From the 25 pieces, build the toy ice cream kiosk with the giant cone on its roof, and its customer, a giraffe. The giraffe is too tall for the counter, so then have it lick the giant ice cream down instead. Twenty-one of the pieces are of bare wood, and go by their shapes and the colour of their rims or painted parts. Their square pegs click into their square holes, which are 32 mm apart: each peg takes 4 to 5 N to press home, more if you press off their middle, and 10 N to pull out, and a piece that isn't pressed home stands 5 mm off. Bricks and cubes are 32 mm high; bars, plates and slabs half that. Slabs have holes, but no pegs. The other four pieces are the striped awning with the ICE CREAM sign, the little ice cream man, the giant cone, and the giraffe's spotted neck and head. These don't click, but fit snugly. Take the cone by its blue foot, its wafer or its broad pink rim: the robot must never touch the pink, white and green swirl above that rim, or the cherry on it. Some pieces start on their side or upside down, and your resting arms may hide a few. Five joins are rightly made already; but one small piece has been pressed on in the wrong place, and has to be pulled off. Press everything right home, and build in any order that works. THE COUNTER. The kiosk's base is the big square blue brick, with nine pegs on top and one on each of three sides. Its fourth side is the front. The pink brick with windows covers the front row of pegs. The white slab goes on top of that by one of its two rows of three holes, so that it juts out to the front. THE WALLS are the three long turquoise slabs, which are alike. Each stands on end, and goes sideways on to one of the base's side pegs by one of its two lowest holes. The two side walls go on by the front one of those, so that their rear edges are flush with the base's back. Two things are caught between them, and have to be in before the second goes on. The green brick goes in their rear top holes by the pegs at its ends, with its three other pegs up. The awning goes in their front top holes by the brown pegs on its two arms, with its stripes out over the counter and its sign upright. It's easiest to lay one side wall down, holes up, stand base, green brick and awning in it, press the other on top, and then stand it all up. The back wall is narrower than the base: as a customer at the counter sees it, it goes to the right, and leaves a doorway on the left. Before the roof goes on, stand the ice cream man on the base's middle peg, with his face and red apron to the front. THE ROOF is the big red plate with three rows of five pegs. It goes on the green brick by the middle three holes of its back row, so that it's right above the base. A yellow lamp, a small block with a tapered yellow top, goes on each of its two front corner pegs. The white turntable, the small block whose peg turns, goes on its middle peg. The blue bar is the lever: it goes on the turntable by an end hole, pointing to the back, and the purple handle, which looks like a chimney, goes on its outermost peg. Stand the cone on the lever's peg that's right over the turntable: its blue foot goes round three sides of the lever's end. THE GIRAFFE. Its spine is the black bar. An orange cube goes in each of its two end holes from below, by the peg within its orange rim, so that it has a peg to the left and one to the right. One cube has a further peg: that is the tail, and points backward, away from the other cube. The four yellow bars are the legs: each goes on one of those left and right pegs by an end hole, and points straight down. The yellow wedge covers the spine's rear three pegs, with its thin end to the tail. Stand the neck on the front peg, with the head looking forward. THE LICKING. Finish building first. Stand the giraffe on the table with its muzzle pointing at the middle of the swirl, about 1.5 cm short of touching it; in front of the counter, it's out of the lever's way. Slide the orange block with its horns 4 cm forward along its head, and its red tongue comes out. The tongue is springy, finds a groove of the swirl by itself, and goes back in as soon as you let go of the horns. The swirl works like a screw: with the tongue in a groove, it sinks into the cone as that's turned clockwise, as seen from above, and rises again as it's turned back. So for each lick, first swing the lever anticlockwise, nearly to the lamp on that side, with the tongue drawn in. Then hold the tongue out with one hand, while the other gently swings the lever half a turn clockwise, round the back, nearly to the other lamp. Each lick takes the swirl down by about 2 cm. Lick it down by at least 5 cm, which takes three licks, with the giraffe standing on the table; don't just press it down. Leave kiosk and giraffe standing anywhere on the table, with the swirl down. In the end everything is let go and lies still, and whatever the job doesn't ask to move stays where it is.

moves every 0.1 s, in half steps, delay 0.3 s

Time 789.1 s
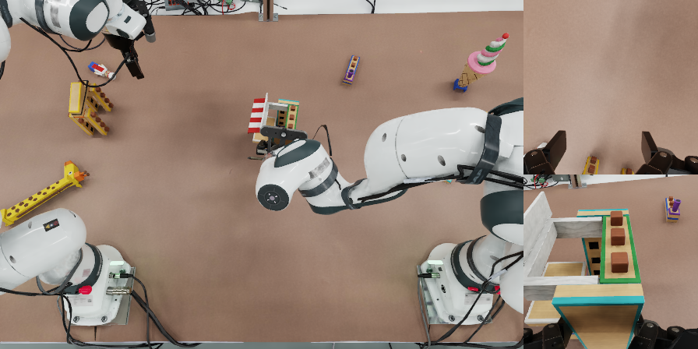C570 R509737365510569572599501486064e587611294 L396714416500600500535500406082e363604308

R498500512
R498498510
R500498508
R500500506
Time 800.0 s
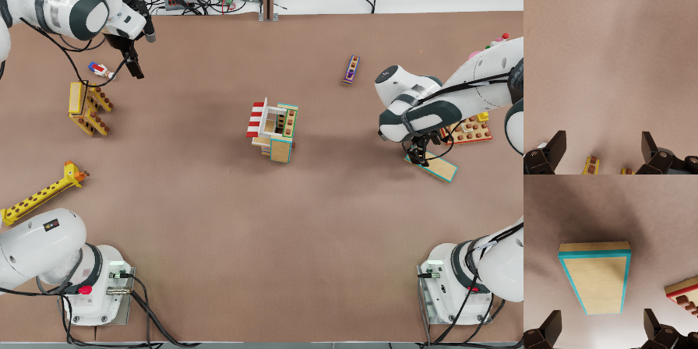C570 R632752360562570463553497585088e612609316 L396714416500600500535500406082e363604308

R496508492496500506500
R496508492496500506500
R496508492496500506500
R496508492496500506500
R496508492498500506500
R494506494
R494504494
R492502496
R492502496
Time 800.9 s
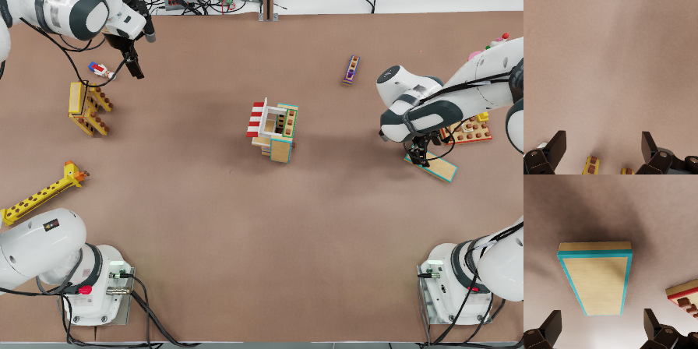C570 R632753359561570463553499585088e613609316 L396714416500600500535500406082e363604308

R494502496
R494500496
R494500496
R500512488
R508524480498504502500
R508524480
R512526480
R512526484
R512522488
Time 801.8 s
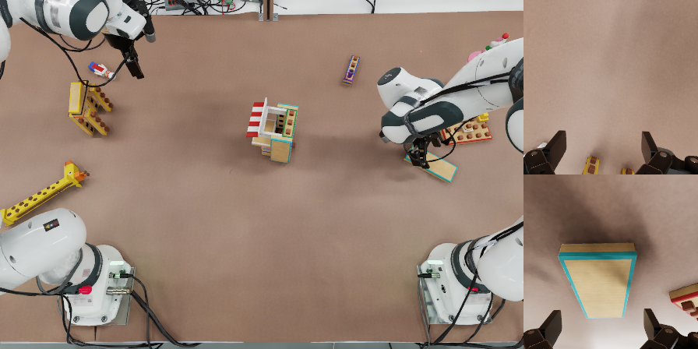C570 R633755358560570462553500585088e613609317 L396714416500600500535500406082e363604308

R512520490
R514516492
R514514492
R514514494
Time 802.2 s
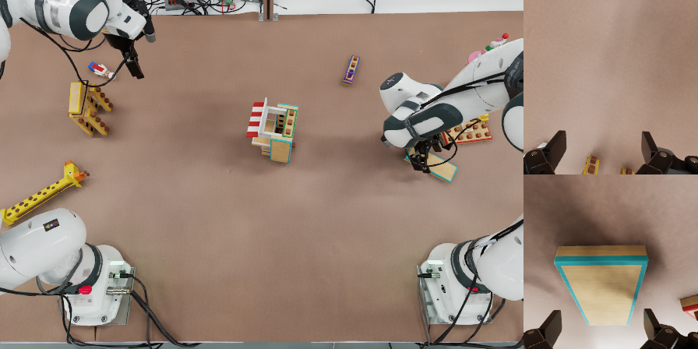C570 R635759356559570461554501584088e613610318 L396714416500600500535500406082e363604308

R516512494
R514510498
R512506500
R510504502
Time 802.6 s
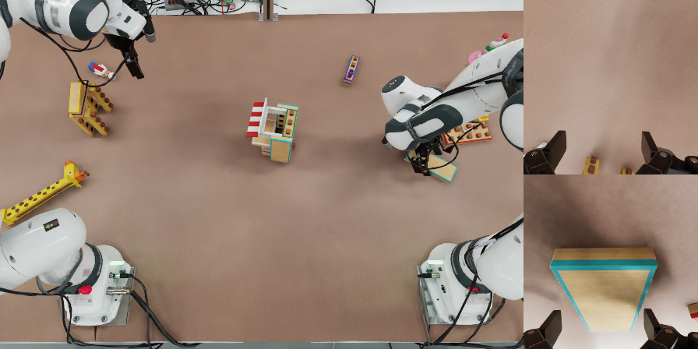C570 R636761354559571460554502584088e613611319 L396714416500600500535500406082e363604308

R510502504
R510500504
R510500504
R510500504
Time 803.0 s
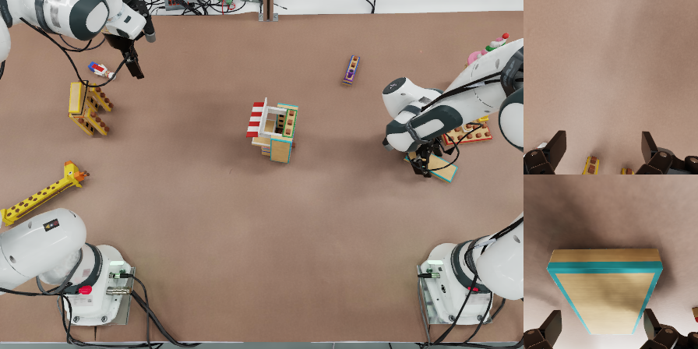C570 R636762354559571460554502584088e613611320 L396714416500600500535500406082e363604308

R510500504
R508500504
R506500502
hold
R502500500504500498491
R502500502504500498491
R502500500502500500491
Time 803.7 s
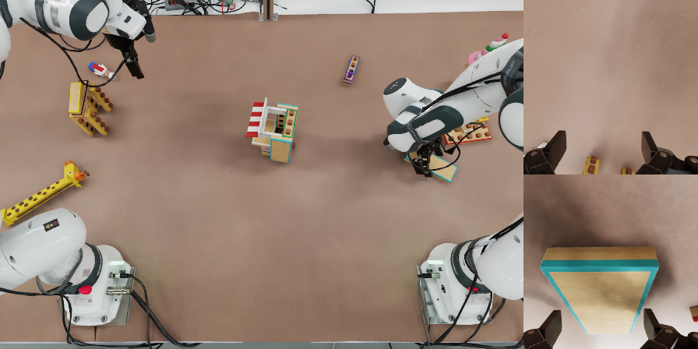C570 R637762354559571461554502584088e613611320 L396714416500600500535500406082e363604308

hold
hold
hold
hold
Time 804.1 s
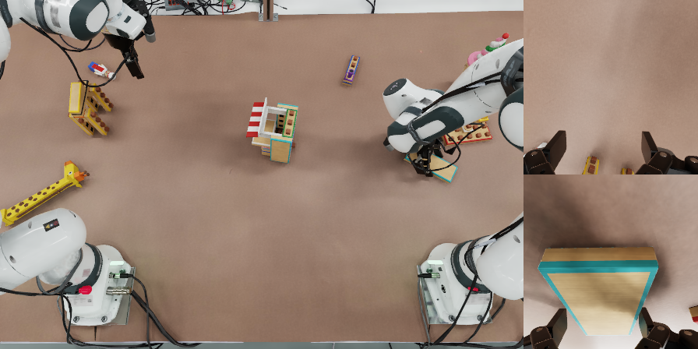C570 R638762354559571461554501584079e613611320 L396714416500600500535500406082e363604308

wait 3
R498496500502500498460
R498496500502500498460
R498496500500500500460
R498496500500500500460
R496496500500500500460
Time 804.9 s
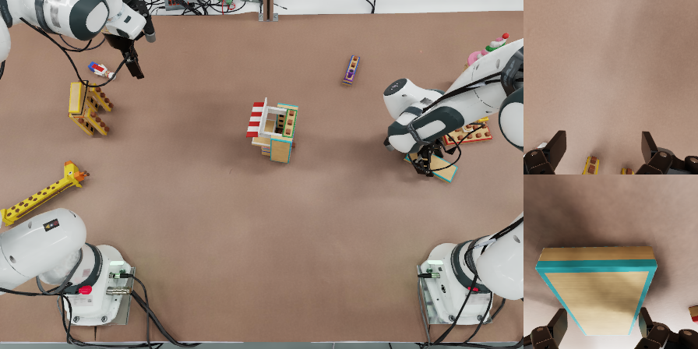C570 R638762354559571462554500584064e613611320 L396714416500600500535500406082e363604308

R496496500500500500460
R496496500
R496496500
R496496500
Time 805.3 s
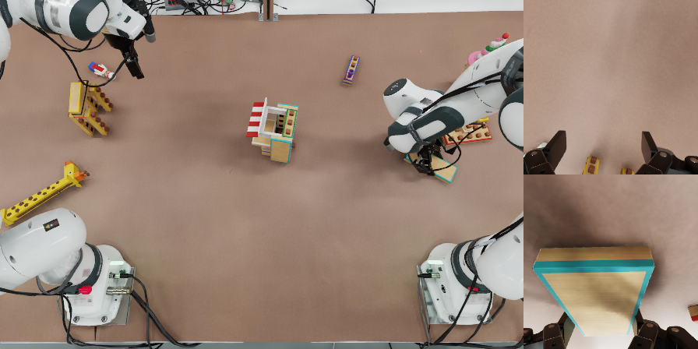C570 R638762355559571462554500584064e613611320 L396714416500600500535500406082e363604308

R496496500
R498496500
R498496500
R498496500
R498496500
R498496500
R498496500
R498496500
R498496498
R498496498
R498498498
R498498496
R498498496
R498498496
R498498496
R498498496
R498498496
R500498496
R500498496
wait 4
R498488500 L512500496500502500460
R496474500 L526500494500504500460
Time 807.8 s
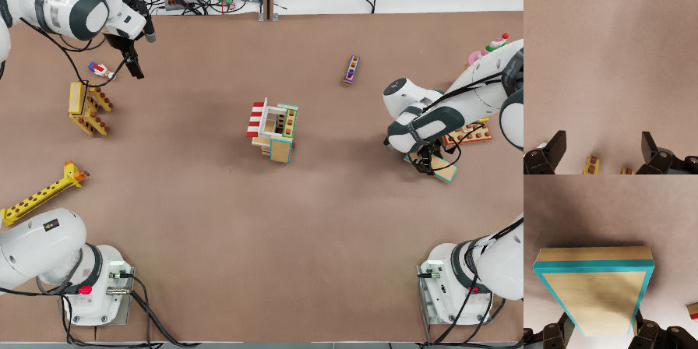C570 R638761354560571462554500584064e613610319 L396714416500600500535500406082e363604308

R482462508498500506490 L550498487500508500460
R468456513496502510490 L572498481500510500460
R456462517492502522490 L588500475500512500460
R452470523488502530490 L594500472500512502460
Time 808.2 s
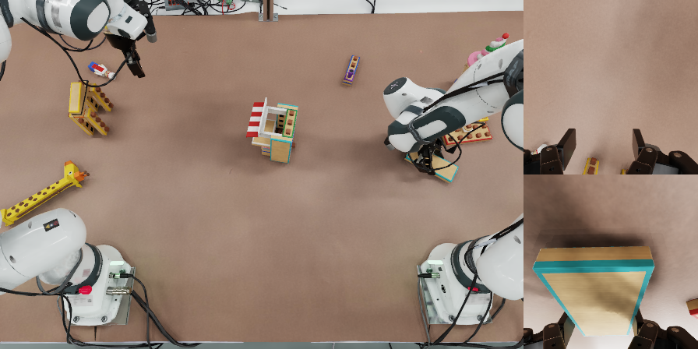C570 R637759354560570462554500584064e614609318 L398714415500600500533500406048e364604308

R454478527485500534490 L593502469500510502471
R454484529485500536490 L590502471500510502487
R451488531485500536490 L588504473500510502500
R449490531487502536490 L586504475500510502500
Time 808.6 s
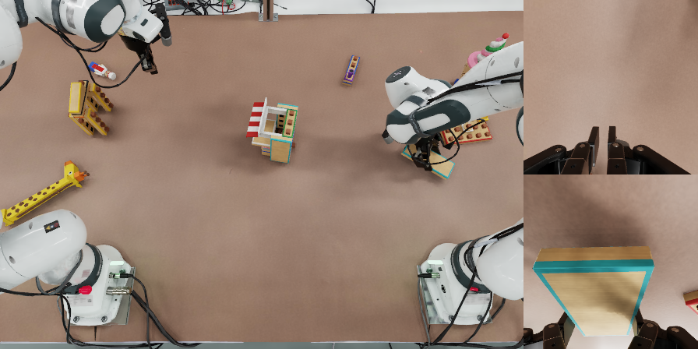C570 R630753356552575459554509583064e616606314 L412712412501600500526500403001e366604308

R445490533489500536490 L588504477500510502500
R441490533489500538490 L590504479500510504500
R441488531491500538490 L590504481500510502500
R439488531491500538490 L594506484500510502500
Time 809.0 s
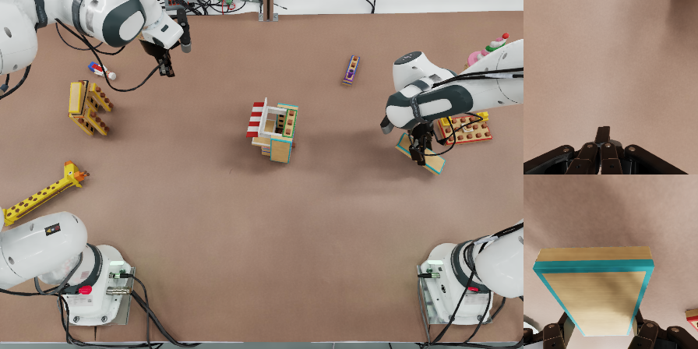C570 R623751359538580454553522582064e618606313 L425712407501600500519500402001e369604308

R437488531493498540490 L594506484500510502500
R437488531495498538490 L592506485500510502500
R438488529497498540490 L594506486500510502500
R436488527499498540490 L596506486498510500500
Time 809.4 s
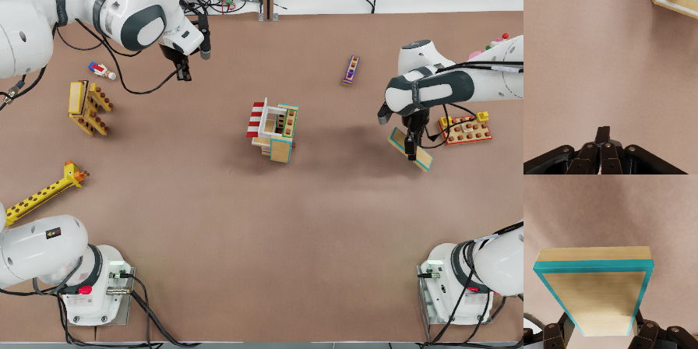C570 R613749361524584451548534581064e619605313 L439711403500600500513500401001e372605310

R438488527501500540490 L596506486498510500500
R438488529503500540490 L598506484500510500500
R436490529505500540490 L598508484500510502500
R437492531507498538490 L598508484500510502500
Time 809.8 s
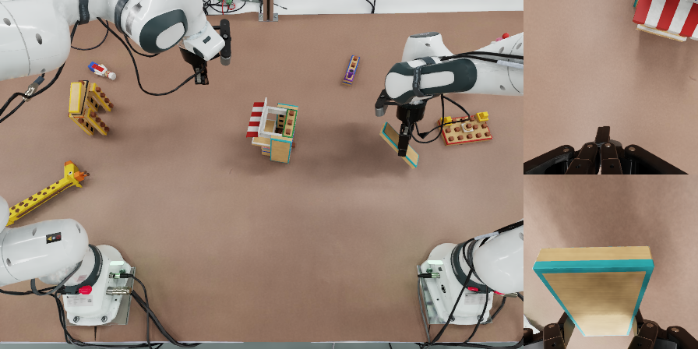C570 R603747363508586450541543581064e621605313 L452710399500600500506500400001e375607314

R435496531509498538490 L598508482500510502500
R433496531511500538490 L600508484500510502500
R436498529513500538490 L598508486500510502500
R438498525515502536490 L598508486500510502500
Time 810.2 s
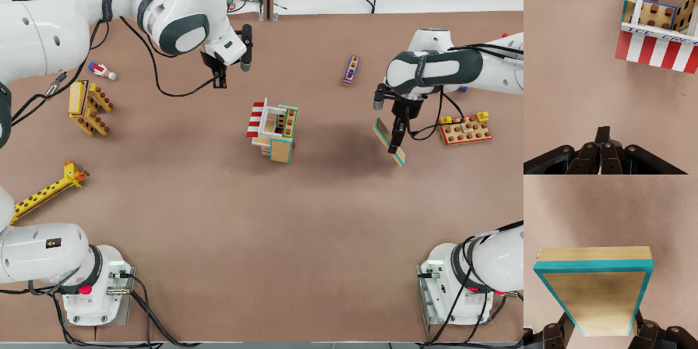C570 R593744364493587451532549581064e622604312 L466709396500600500500500400001e380610318

R440498521517502536490 L600510486500510500500
R444496517519502536490 L598510486500510502500
R444496515521502534490 L598512486500510502500
R444496515521502534490 L600514486500510502500
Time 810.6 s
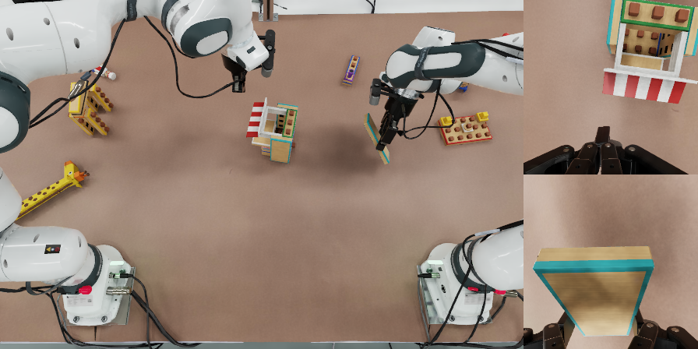C570 R582743366477586455524550583064e622603310 L480708392501600500493500400001e385615322

R446496513523502532490 L600514488502510502500
R436496515527504534490 L594526488502510502500
R428496515531506537490 L590536489502508502500
R450500515526506526490 L564534495
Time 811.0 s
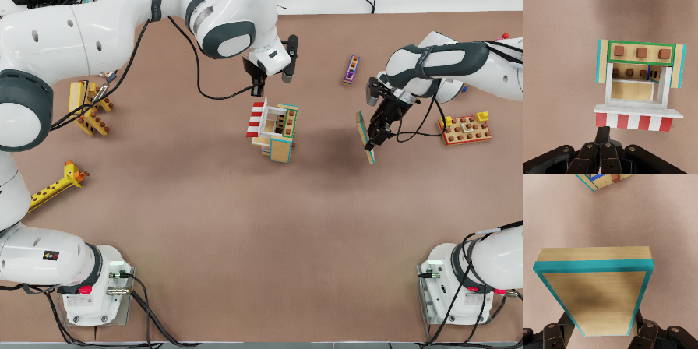C570 R572741365462584461516547587064e622602308 L493708388501600499486499401001e392620325

R448500517528506522490 L542540501
R440500521532508525490 L524542504
R446500523528506520490 L514536506
R440502519530508518490 L514530506
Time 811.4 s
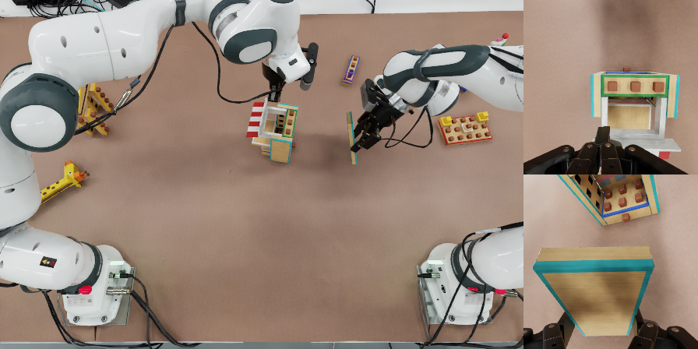C570 R560741365448581472511539592064e621601305 L503711386501600499482499402001e399625327

R430502521534510519490 L516526504
R438504521532508517490 L518522502
R434508513534508513490 L518520502
R428510513536512513490 L518516502
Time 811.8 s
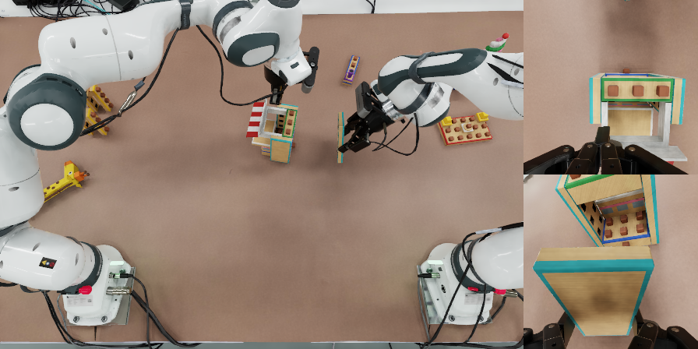C570 R549740366437576485510527596064e620601304 L503714386501600498482498402001e400627328

R440512513532512509490 L518516504
R442520511530510504490 L518514504
R444526515526510500490 L518514504
R458528519520508500490 L518514504
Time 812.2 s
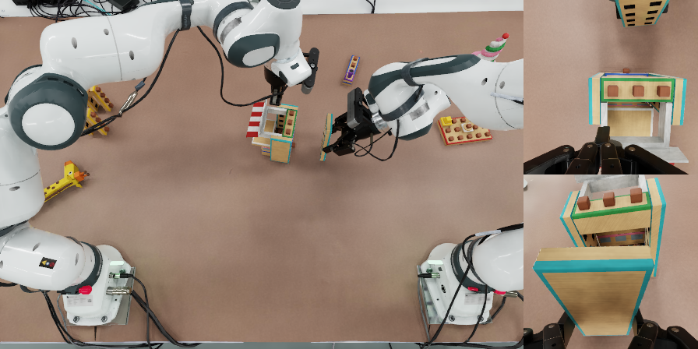C570 R537739365430571501514512598064e617601302 L503715386500600497482497402001e400627329

R460536525512506498490 L518514502
R462540529506504496490 L518514502
R465542531504504496490 L518514502
R470538530 L516512502
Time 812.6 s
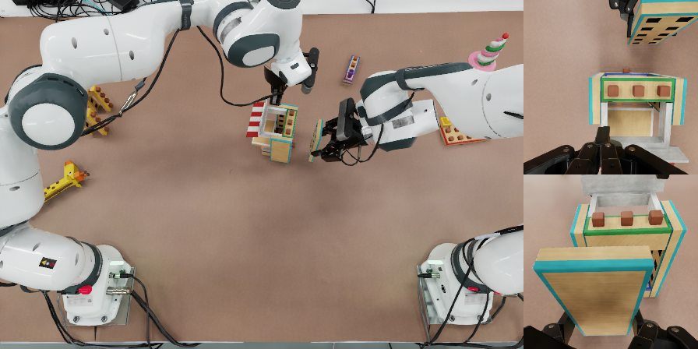C570 R530739363428569510516502599064e614601302 L503715386500600498482498402001e400627329

R474538528 L514510504
R478536528 L512510504
R480534528 L512508504
R484532526 L512508504
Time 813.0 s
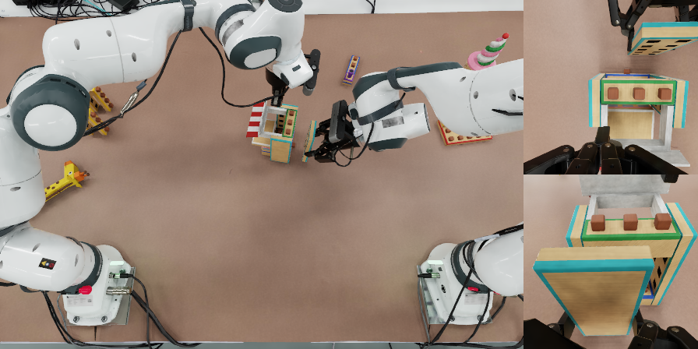C570 R526742365428569511517501599064e612603305 L504716386500600498482498402001e401628329

R484532524 L512508504
R486532524 L512510502
R486530524 L512510502
R488530524502504496490e474520524 L512510502
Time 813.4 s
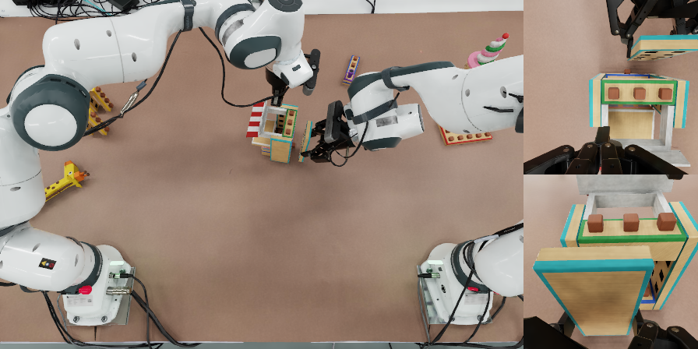C570 R524743365428569511517501599064e610605307 L504715386500600498482498402001e401628329

R492528524502504496490e476518520 L510508502
R496526524502504496490 L508506502
R498524522 L508506502
R498522524 L508504502
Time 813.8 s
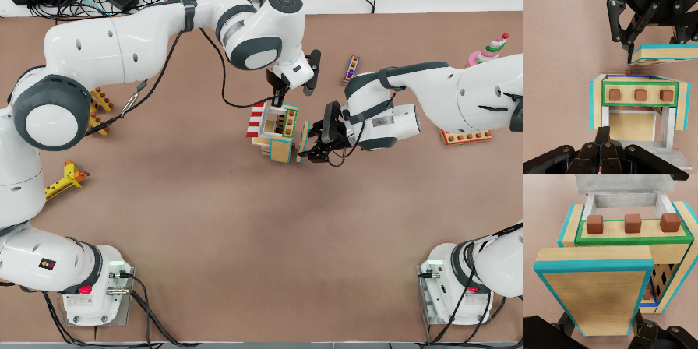C570 R522744365428569511517501599064e609605308 L504716386500600499482499402001e401628329

R500522524 L508504502
R500522524 L508504502
R500522524 L508506502
R500522524 L508506500
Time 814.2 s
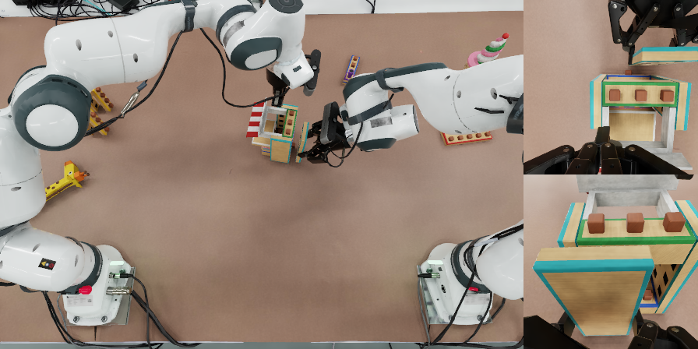C570 R522744365429569511517501599064e608606308 L504716387500600499483499402001e401628329

R500522524 L508506500
R500522520 L506504500
R500518514 L506504502
R498512508 L506504502
R498506504 L506504502
R500500502 L506504502
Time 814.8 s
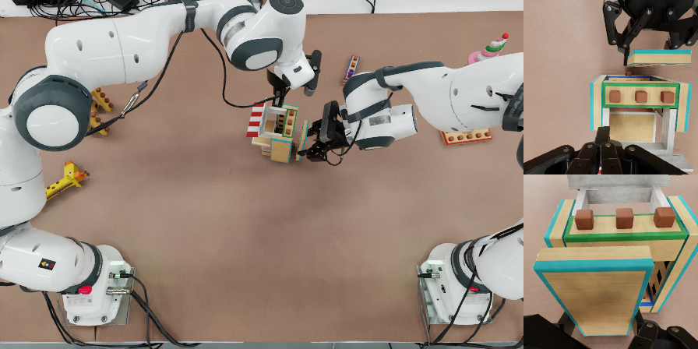C570 R522746368429569513518501598064e607607310 L505716386500600499483499402001e401628329

L506504500
L504504500
hold
hold
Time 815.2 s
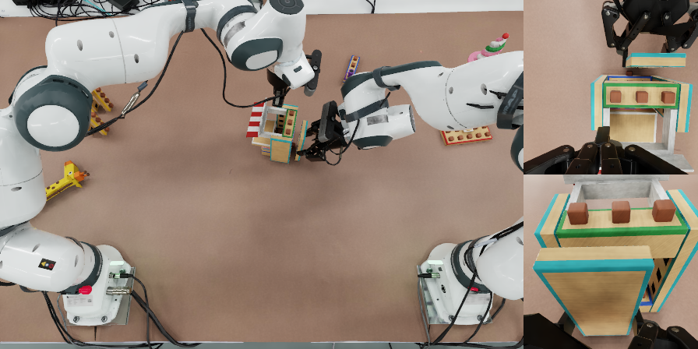C570 R522747368429569512518501598064e607608311 L505716387500600500483500402001e401628329

hold
hold
hold
L502510500
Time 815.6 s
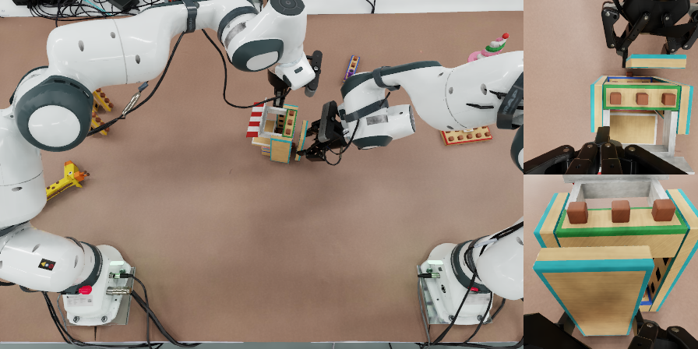C570 R522747368429570513518501598064e607608311 L505717387500600500483500402001e402628329

L502520498
L502524498
L500526496
L498522496
L498518496
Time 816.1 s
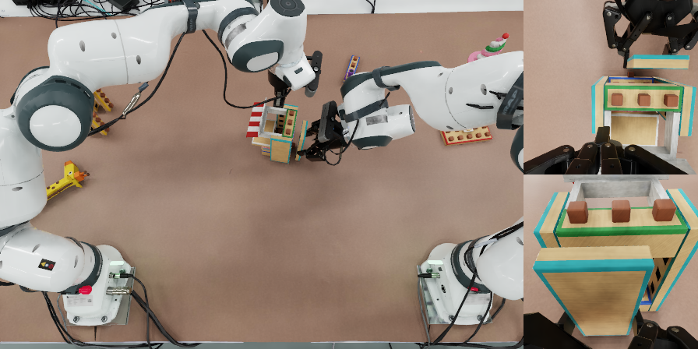C570 R522748368430570513518500598064e607608311 L506718387500600500483500401001e402629329

L496514496
L496512496
L494510496
L494512496
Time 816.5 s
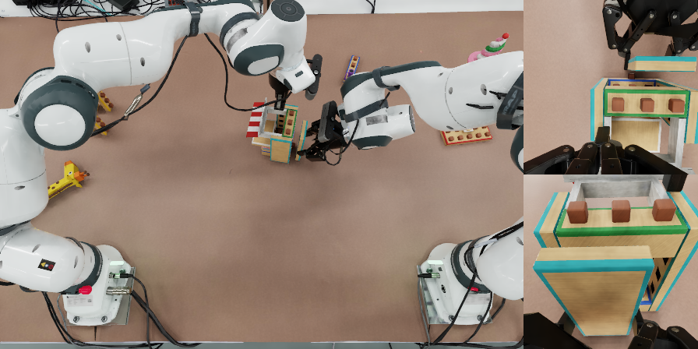C570 R522748368430570513518500598064e607608311 L506721387501600500483500401001e402630330

L494514496
L494516494
L494520494
L494526494
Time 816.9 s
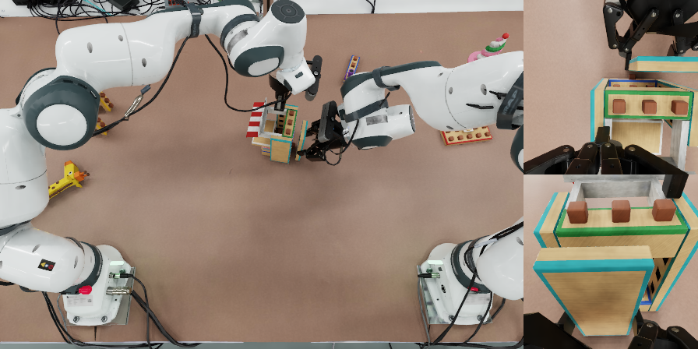C570 R522747368430570513518500598064e607608311 L506722387501600500483500401001e403631330

L492532494
L492538492
L492544492
L492550490
L492556488
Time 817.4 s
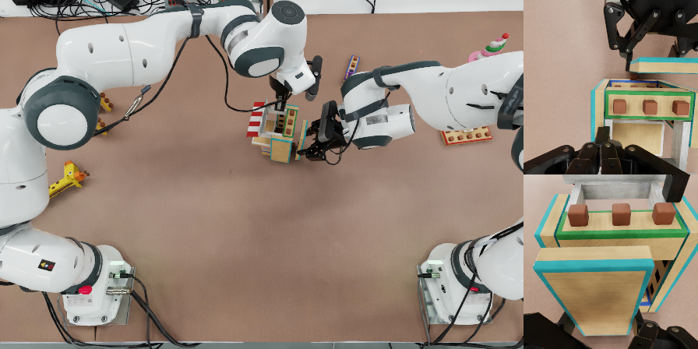C570 R522747368430570513518500598064e607607311 L506722388501600501483501401001e403631330

L492562488
L492568488
L492574488
L492574486
L490574486
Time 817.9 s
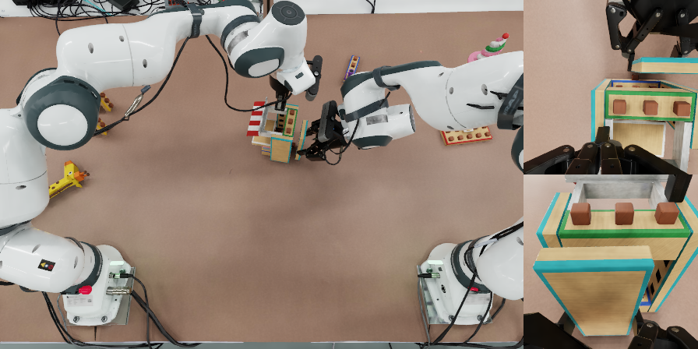C570 R522747368430570513518500598064e607607311 L507723388501600501483502401001e403631330

L490574484
L490574482494502502500
L490574482494502502500
L490574482494502502500
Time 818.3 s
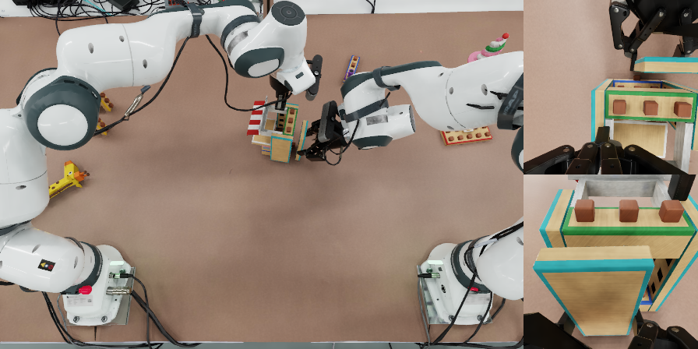C570 R522747368430570513519500598064e606607311 L507722389501600502483502401001e403631330

L490574482494502502500
L490574482494502502500
R498502502498502500490 L490574482494502502500
R496506506 L490574482494502502500
R494508506 L490574482494502502500
R494508506 L490574482494502502500
R492508506 L490574482494502502500
R492510506 L490574482494502502500
R492510506 L490574482494502502500
R490512506 L490574482494502502500
R490512506 L490574482494502502500
R488512506e482510504 L490574482494502502500
R488512508e480510502 L490574482494502502500
R486512508 L490574482494502502500
R486508508 L490574482494502502500
R486506510 L490574482494502502500
R488506512496504504490 L490574482494502502500
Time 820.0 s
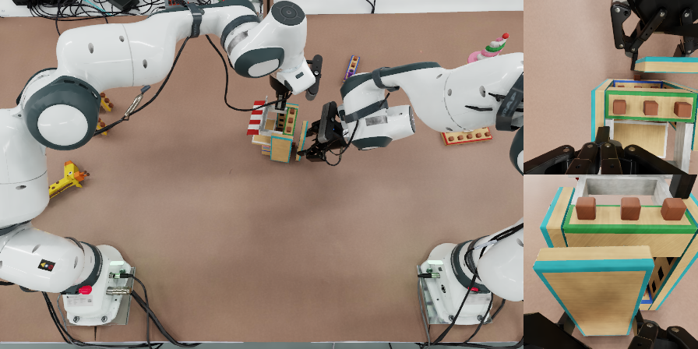C570 R522748368430570513518499598064e606607310 L507722389501600502483502401001e403631330

R488506514496504504490 L490574482494502502500
R488508512496504504490 L490574482494502502500
R486508512 L490574482494502502500
R486508512 L490574482494502502500
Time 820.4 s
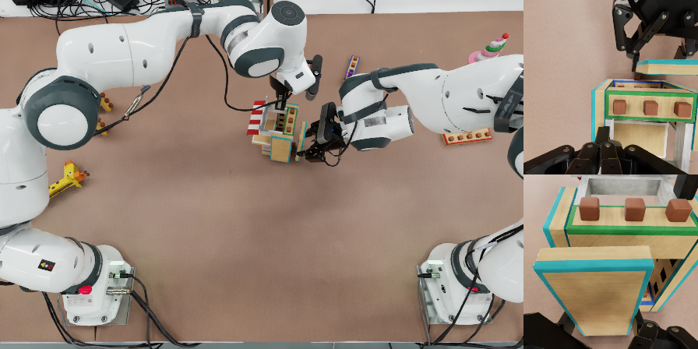C570 R522748368430570514519499598064e605608310 L507722389501600502483502401001e403631330

R486508512 L490574482494502502500
R486508510 L490574482494502502500
R486508510e482510502 L490574482494502502500
R486508510e480510502 L490574482494502502500
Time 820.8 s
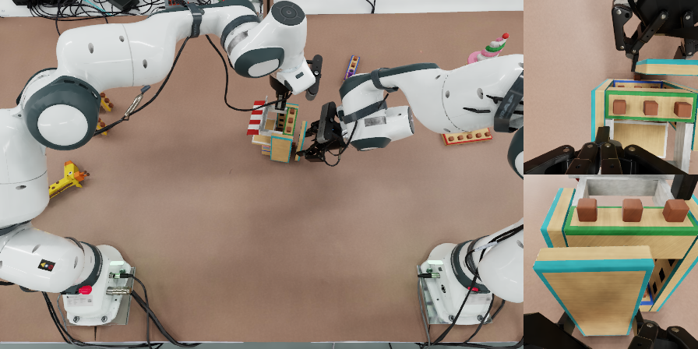C570 R522747368430570514519500598064e605608309 L507722389501600502483502401001e403631330

R486508510 L490574482494502502500
R486508508 L490574482494502502500
R486508510 L490574482494502502500
R488508510 L490574482494502502500
R488508512 L490574482494502502500
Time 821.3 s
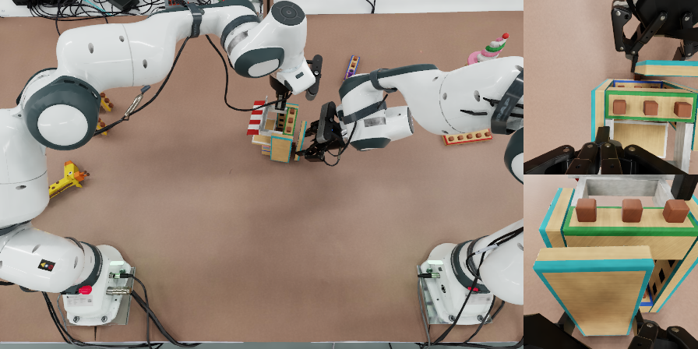C570 R521748368430570514519499598064e604608309 L507722389501600502483502401001e403631330

R488508512 L490574482494502502500
R486508512 L490574482494502502500
R484508512 L490574482494502502500
R482508512 L490574482494502502500
R482510512 L490574482494502502500
R484510512 L490574482494502502500
R484512510 L490574482494502502500
R484512512e478512504 L490574482494502502500
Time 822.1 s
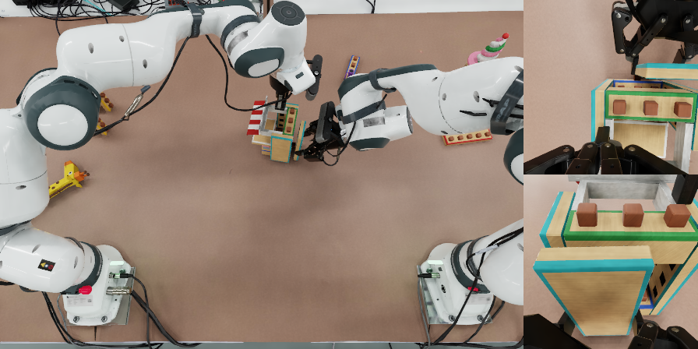C570 R520747368430570514519499598064e604608308 L507722389501600502483502401001e403631330

R484512512e478512504 L490574482494502502500
R482512510 L490574482494502502500
R482512510 L490574482494502502500
R482510510 L490574482494502502500
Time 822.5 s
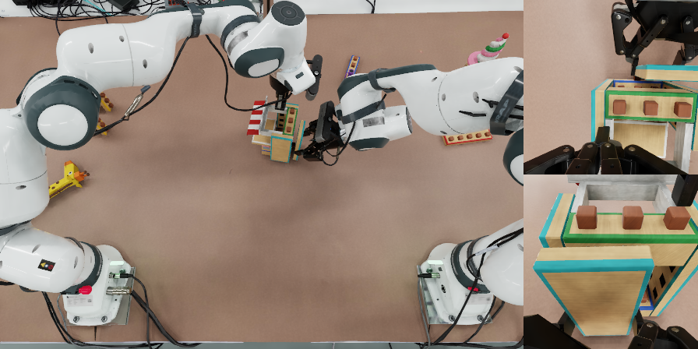C570 R520747368430570514519500598064e603608308 L507722389501600502483502401001e403631330

R482510510 L490574482494502502500
R482510510 L490574482494502502500
R482510510 L490574482494502502500
R484510510 L490574482494502502500
